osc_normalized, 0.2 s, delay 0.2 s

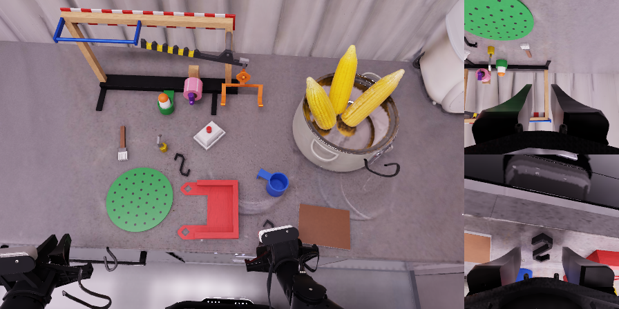R 239 -114 27, 57 12 -81, -23 97 -1, 53. L 207 323 174, 82 9 -57, -10 100 1, 19. Camera 139 0 772, 40 -1 -91, 3 -100 2

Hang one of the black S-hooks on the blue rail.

[0.001, -0.001, -0.015, 0.000, 0.000, 0.000, -0.23, 0.000, 0.000, 0.000, 0.000, 0.000, 0.000, 0.54]
